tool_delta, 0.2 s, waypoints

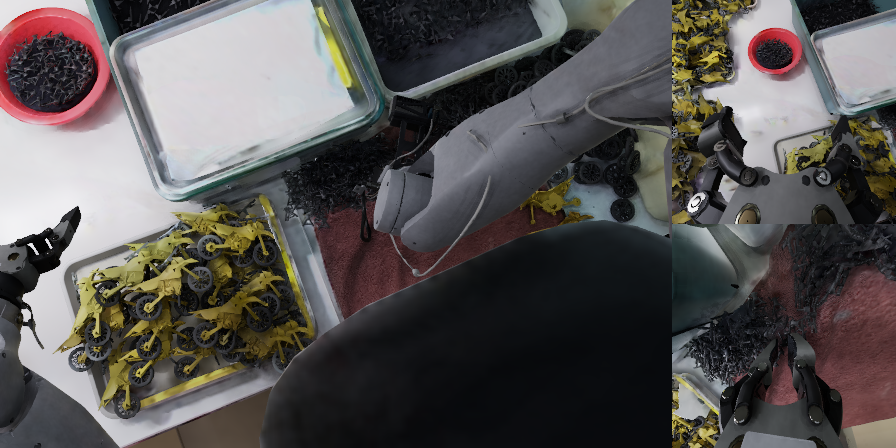R 100 915 221, -1 91 40, 98 9 -20, 13. L -394 732 124, -10 56 82, 99 1 11, 121. Camera 944, 0 99 15, 100 0 0

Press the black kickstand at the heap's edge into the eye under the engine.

R499500503500500500501
